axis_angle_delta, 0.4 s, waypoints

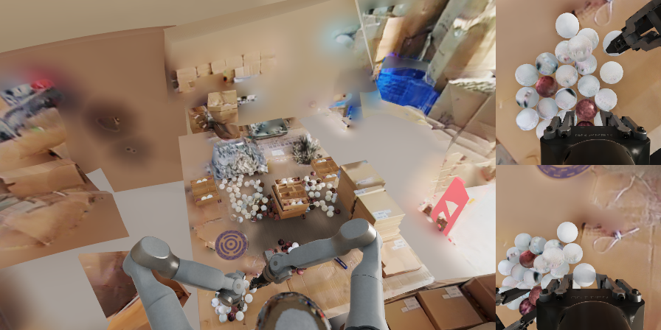R 341 40 37, 0 40 -92, 20 -90 -39, 36. L 264 134 37, 0 0 -100, -47 -88 0, 41. Camera -51 68 1310, 70 -4 -71, -8 -100 -2

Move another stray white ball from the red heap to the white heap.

right position: -0.1 0.0 -1.0; rotation: -0.07 0.90 0.43 0.1; gripper: 2.5
left position: 0.1 0.1 -1.0; rotation: 0.58 -0.65 0.49 0.1; gripper: 4.1
